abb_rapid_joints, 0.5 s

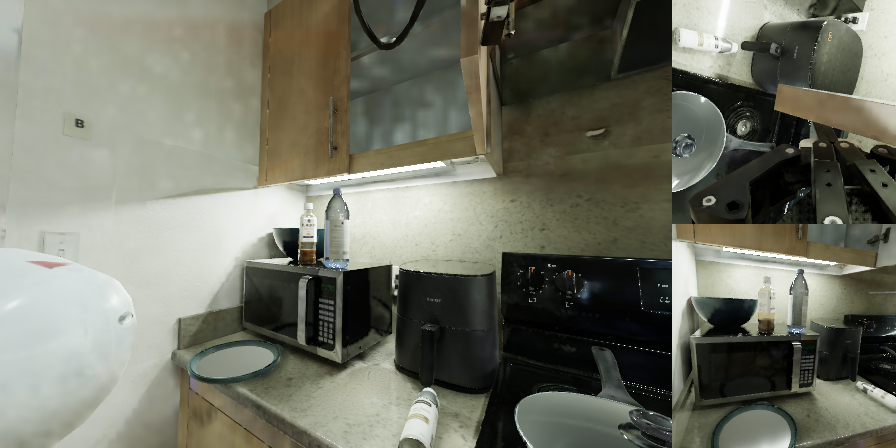R joints 14 -48 -45 -102 -3 99 51, 314 -327 622, 67 18 -72, 72 10 69, 0. Camera -40 -298 377, 90 43 5, 43 -90 2
MoveAbsJ [14.2,-48.2,-45.0,-102.4,-2.6,99.0,51.4], vmax, fine, tool0;
g_MoveTo 0.0;

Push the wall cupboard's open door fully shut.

MoveAbsJ [8.3,-54.3,-35.0,-114.8,-1.4,105.3,59.2], vmax, fine, tool0;
